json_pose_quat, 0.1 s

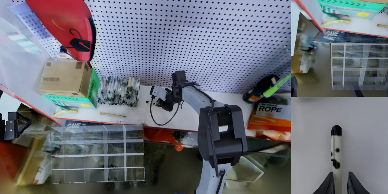R 447 -115 14, 19 52 -83, 95 -32 1, 18. L 266 358 297, 45 -1 -89, 0 -100 1, 98. Camera 108 -30 706, 48 -2 -88, -5 -100 0
{"right": {"position": [0.447, -0.115, 0.014], "rotation": [0.166, -0.778, -0.557, -0.238], "gripper": 0.018}, "left": {"position": [0.266, 0.358, 0.297], "rotation": [0.006, 0.973, 0.004, 0.229], "gripper": 0.098}}

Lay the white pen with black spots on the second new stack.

{"right": {"position": [0.443, -0.117, 0.011], "rotation": [0.168, -0.784, -0.553, -0.229], "gripper": 0.000}, "left": {"rotation": [0.006, 0.973, 0.003, 0.230]}}
